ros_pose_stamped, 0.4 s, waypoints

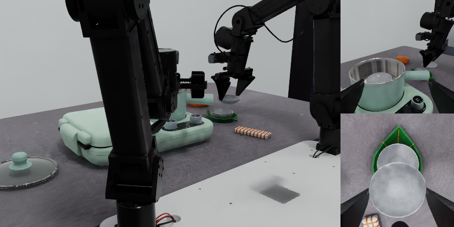R 350 -301 89, 22 0 -97, 1 -100 1, 78. L 246 30 194, 70 -72 -1, -72 -70 0, 87. Camera -440 593 361, 75 -61 -27, -63 -78 0
right_pose: {position: {x: 0.3501, y: -0.3012, z: 0.0891}, orientation: {x: 0.994, y: 0.007, z: 0.112, w: 0.002}}
right_gripper: {position: 0.0775}
left_pose: {position: {x: 0.2457, y: 0.0297, z: 0.1938}, orientation: {x: 0.653, y: -0.276, z: 0.649, w: 0.276}}
left_gripper: {position: 0.0874}

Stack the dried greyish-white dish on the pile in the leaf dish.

right_pose: {position: {x: 0.3581, y: -0.3019, z: 0.0847}, orientation: {x: 0.994, y: 0.005, z: 0.113, w: 0.004}}
right_gripper: {position: 0.0650}
left_pose: {position: {x: 0.2457, y: 0.0297, z: 0.1938}, orientation: {x: 0.654, y: -0.277, z: 0.648, w: 0.275}}
left_gripper: {position: 0.0878}
